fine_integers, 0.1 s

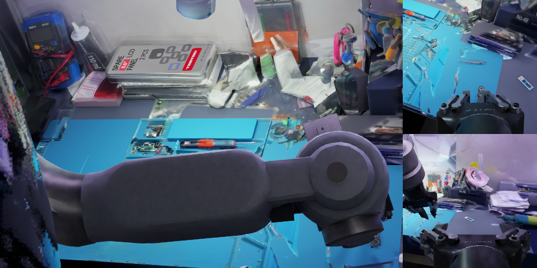R 424 -217 115, 95 16 -27, 17 -99 1, 102. L 547 -53 42, 54 7 -84, 31 -94 12, 23. Camera -114 -196 852, 67 33 -66, 24 -94 -23
42403,-21747,11469,-24227,-2169,-18371,10180,54734,-5257,4219,29406,5246,8779,2320

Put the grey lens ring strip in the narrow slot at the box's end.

42403,-21747,11469,-24227,-2169,-18371,10180,54293,-5990,4205,29811,4434,9101,2238
